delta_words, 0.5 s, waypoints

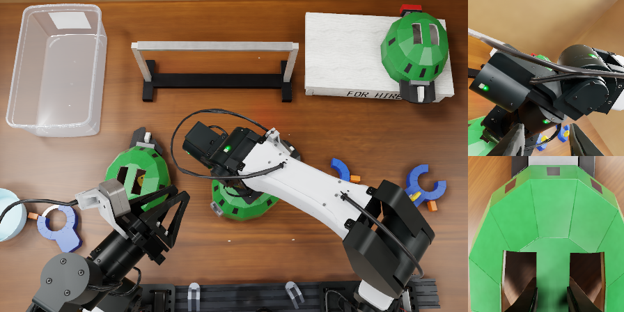R 37 807 216, 17 97 17, 64 2 -77, 18. L -87 591 128, 66 7 75, 58 -68 -45, 33. Camera 894, 0 95 31, 100 0 0

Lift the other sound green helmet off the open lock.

R right 12 down 9 away 9 tipaway 2 cw 1 tipright 5 close 18 L right 0 tipaway 0 open 1
